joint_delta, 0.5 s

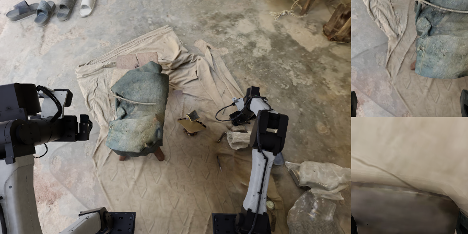R joints -12 161 118 -41 0 -33, 499 -356 20, 8 -2 -100, 36 -93 5, 90. L joints 13 76 98 -84 6 11, 272 295 491, 47 0 -88, 1 -100 0, 98. Camera 56 -10 1031, 41 1 -91, 1 -100 0

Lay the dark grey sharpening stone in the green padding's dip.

R536437629296520547475
